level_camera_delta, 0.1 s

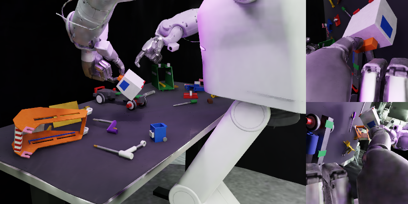R -12 155 1254, 2 54 -84, 76 -55 -34, 89, tips -52 -44 202, -52 -148 200, -18 -75 99, 1 -78 91, 19 -87 80. L -112 169 966, 77 57 28, -63 75 19, 12, tips -39 85 193, -39 105 194, -17 75 101, 3 76 93, 21 82 84. Camera 338, 0 26 97, 100 0 0

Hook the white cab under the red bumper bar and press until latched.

R500500500500500500503t500499500 L512500505501501496488t500500500
